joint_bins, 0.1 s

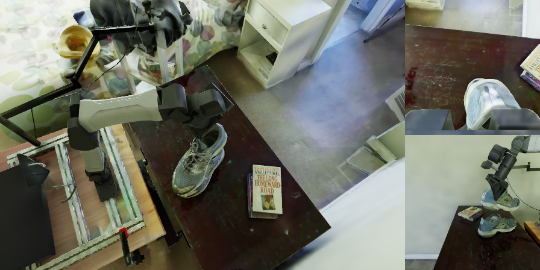R joints -17 106 108 -67 -15 -25, 394 -96 227, 49 11 -87, 20 -98 -2, 10. Camera 234 -416 932, 20 40 -90, 90 -44 0

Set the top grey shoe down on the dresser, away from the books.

128 128 128 128 128 128 0
